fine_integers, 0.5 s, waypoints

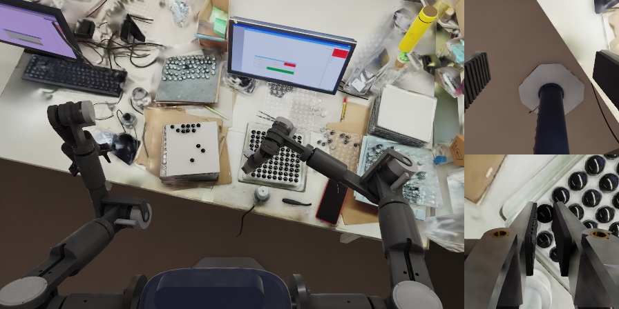R 493 -91 66, 16 14 -98, 63 -78 -1, 13. L 445 422 198, -7 1 -100, 66 -75 -6, 75. Camera 45 -36 1356, 36 1 -93, 0 -100 -1
49309,-9104,6590,-28747,-10222,-3020,1268,44520,42235,19846,-28991,-10998,1008,7459

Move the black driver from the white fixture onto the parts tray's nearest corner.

49374,-9024,6100,-28734,-10255,-3056,775,44521,42230,19836,-28988,-10990,1006,7459
